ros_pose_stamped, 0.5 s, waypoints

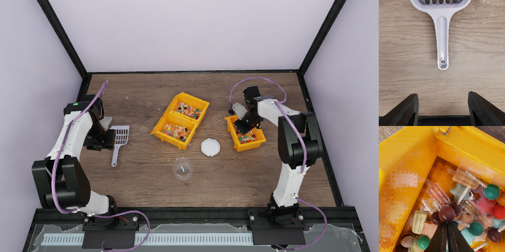R 375 -217 39, 15 17 -97, 64 -77 -3, 2. L 240 332 135, -2 0 -100, 0 -100 0, 45. Camera -167 4 965, 52 1 -86, -1 -100 -1
right_pose: {position: {x: 0.3752, y: -0.2170, z: 0.0389}, orientation: {x: -0.934, y: -0.338, z: -0.099, w: 0.054}}
right_gripper: {position: 0.0016}
left_pose: {position: {x: 0.2401, y: 0.3322, z: 0.1347}, orientation: {x: -1.000, y: -0.002, z: 0.009, w: 0.001}}
left_gripper: {position: 0.0452}

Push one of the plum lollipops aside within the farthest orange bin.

right_pose: {position: {x: 0.3575, y: -0.2484, z: 0.0369}, orientation: {x: -0.954, y: -0.270, z: -0.106, w: -0.073}}
right_gripper: {position: 0.0000}
left_pose: {position: {x: 0.2399, y: 0.3319, z: 0.1347}, orientation: {x: -1.000, y: -0.002, z: 0.008, w: 0.001}}
left_gripper: {position: 0.0451}
